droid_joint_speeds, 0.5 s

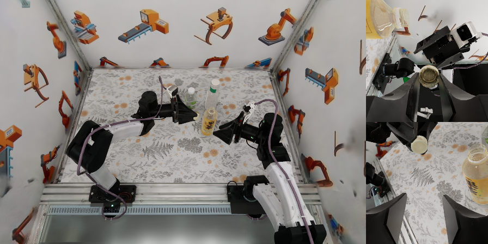R joints 5 39 33 -11 -54 15, 206 -150 234, 51 84 -18, 72 -53 -46, 55. L joints -33 95 50 43 51 -86, 265 -49 242, 11 -99 1, -1 0 100, 28. Camera -167 5 945, 50 -1 -87, 0 -100 1

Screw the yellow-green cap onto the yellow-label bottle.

[0.49, 0.31, -0.14, 0.63, 0.38, -0.27, 0.44, 0.00, 0.00, 0.00, 0.00, 0.00, 0.00, 0.76]
